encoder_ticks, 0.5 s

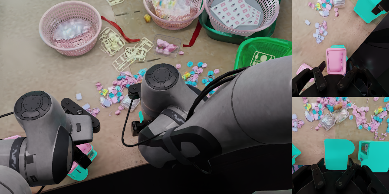R joints -25 0 54 -157 1 157 27, 346 -114 70, 0 0 -100, 0 -100 0, 88. L joints 31 -12 -61 -159 -21 150 41, 339 144 91, -2 1 -100, -80 -60 1, 88. Camera 67 -2 955, 41 -12 -90, -27 -96 0
1760,2049,2663,258,2056,3836,2358,88,2402,1907,1349,236,1804,3759,2520,88

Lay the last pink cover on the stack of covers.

1792,1951,2668,271,2213,3758,2256,88,2417,1928,1341,238,1814,3781,2517,34
